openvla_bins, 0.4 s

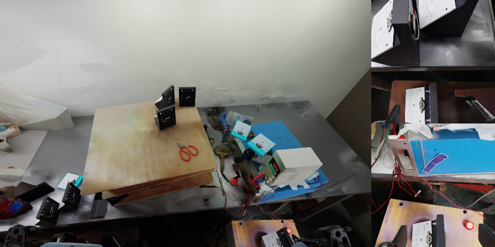R 476 453 702, -12 14 98, 98 -13 13, 87. L -629 526 773, -5 30 95, 99 -7 8, 88. Camera 1002, 0 -67 -74

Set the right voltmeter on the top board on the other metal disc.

done
